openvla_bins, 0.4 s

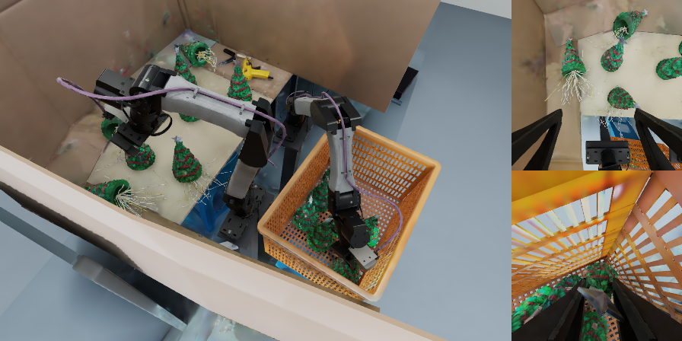R 314 292 1003, 33 86 40, -85 45 -26, 32. L -309 -87 844, -39 30 87, 45 -76 47, 90. Camera 968, 0 -53 -85

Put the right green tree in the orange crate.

128 142 154 129 128 128 0 128 128 128 128 128 128 255
